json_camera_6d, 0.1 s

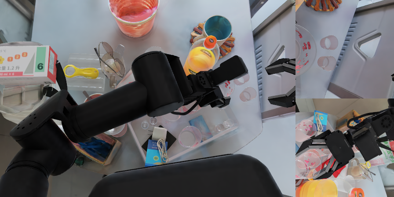R 299 -32 633, -79 18 58, 14 -87 47, 78. L 212 -31 754, 61 -7 79, 38 90 -22, 68. Camera 898, 0 -23 -97
{"right": {"position": [0.299, -0.032, 0.633], "rotation": [-0.591, -0.453, -0.667, 0.140, -0.872, 0.469], "gripper": 0.078}, "left": {"position": [0.212, -0.031, 0.754], "rotation": [0.695, -0.438, -0.571, 0.384, 0.897, -0.221], "gripper": 0.068}}

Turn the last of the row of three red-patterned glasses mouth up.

{"right": {"position": [0.299, -0.032, 0.633], "rotation": [-0.591, -0.455, -0.666, 0.140, -0.871, 0.470], "gripper": 0.079}, "left": {"position": [0.215, -0.028, 0.769], "rotation": [0.701, -0.433, -0.566, 0.376, 0.900, -0.222], "gripper": 0.054}}
